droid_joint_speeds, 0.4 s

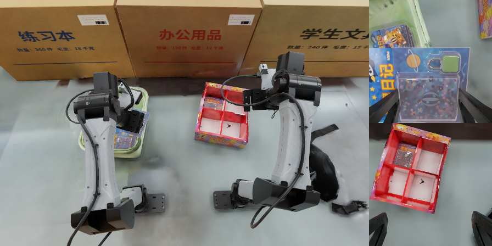R joints -13 77 99 -84 -5 -12, 274 -246 317, 47 -2 -88, 1 -100 3, 98. L joints 5 70 87 -85 8 23, 237 199 279, 38 -11 -92, -32 -95 -2, 68. Camera -108 34 867, 49 -3 -87, -4 -100 1

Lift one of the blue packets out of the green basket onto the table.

[0.00, 0.00, 0.00, 0.00, 0.00, 0.00, 0.00, -1.11, -0.04, -0.02, 0.01, -0.26, -0.68, 0.36]
